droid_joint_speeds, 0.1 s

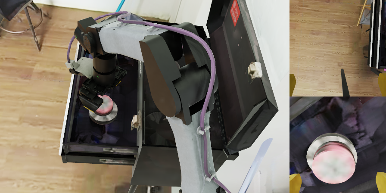R joints 30 124 90 -55 0 -24, 354 -24 5, 2 1 -100, 81 -58 1, 82. L joints 12 77 97 -82 5 12, 279 273 299, 47 1 -88, -2 -100 -1, 93. Camera -121 -3 700, 55 -17 -82, -9 -99 14

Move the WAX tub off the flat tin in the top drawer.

[0.01, -0.01, -0.02, 0.01, 0.00, 0.01, 0.12, 0.00, 0.00, 0.00, 0.00, 0.00, 0.00, 0.00]
